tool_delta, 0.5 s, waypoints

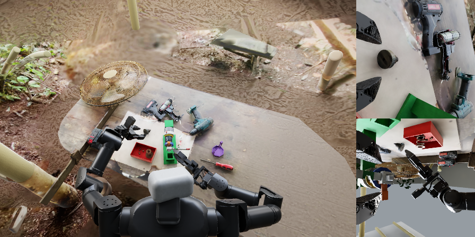R 0 1183 536, -75 -1 66, -2 -100 -4, 56. L -225 1312 749, 54 70 47, 66 0 -75, 63. Camera 1357, 2 83 55, 100 -2 0

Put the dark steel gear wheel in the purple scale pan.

R500500500500500500501 L500498531502500498500
